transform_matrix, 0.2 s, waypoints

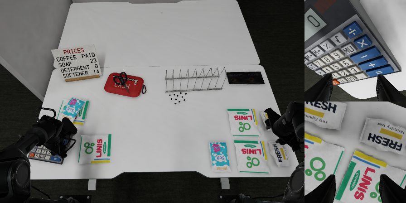R 258 -470 143, 7 -21 -98, -94 -33 0, 51. L 233 424 74, -3 39 -92, -72 -65 -25, 52. Camera 14 -7 861, 48 2 -88, 0 -100 -2
right matrix: 0.327 -0.942 0.070 0.258 -0.919 -0.334 -0.207 -0.470 0.219 0.003 -0.976 0.143; gripper: 0.051
left matrix: 0.696 -0.717 -0.032 0.233 -0.652 -0.650 0.390 0.424 -0.300 -0.250 -0.920 0.074; gripper: 0.052

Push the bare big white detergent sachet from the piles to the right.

right matrix: 0.326 -0.943 0.071 0.258 -0.919 -0.334 -0.208 -0.470 0.220 0.002 -0.976 0.143; gripper: 0.052
left matrix: 0.542 -0.840 -0.029 0.229 -0.779 -0.515 0.356 0.403 -0.314 -0.171 -0.934 0.075
